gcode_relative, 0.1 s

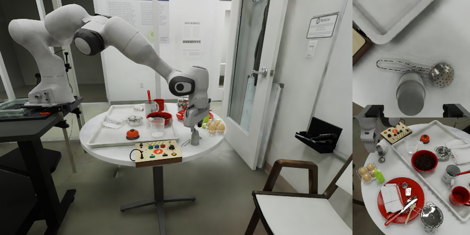R 690 -269 91, 0 1 -100, 71 71 0, 56. Camera 441 -1025 441, 18 92 -35, 98 -19 0

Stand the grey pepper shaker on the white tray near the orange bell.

G91 G1 X-1.2 Y1.2 Z-5.0 A0.0 B0.0 C0.0 S56.3
